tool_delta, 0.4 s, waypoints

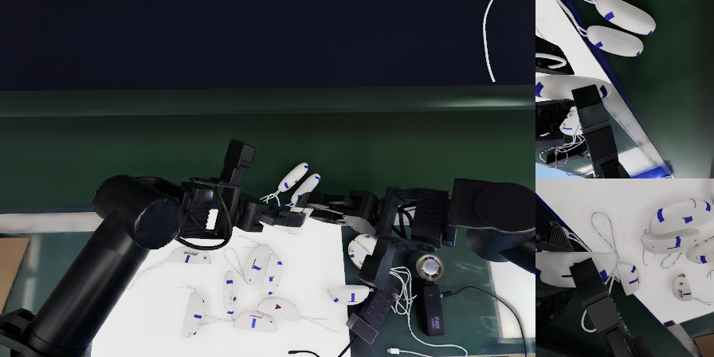R 99 646 70, -71 69 17, -59 -70 40, 41. L 76 651 51, 77 64 -1, 58 -71 -40, 29. Camera 752, 2 98 20, 100 -2 0

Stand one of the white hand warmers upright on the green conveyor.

R501500494500500500518 L500498500500500500491
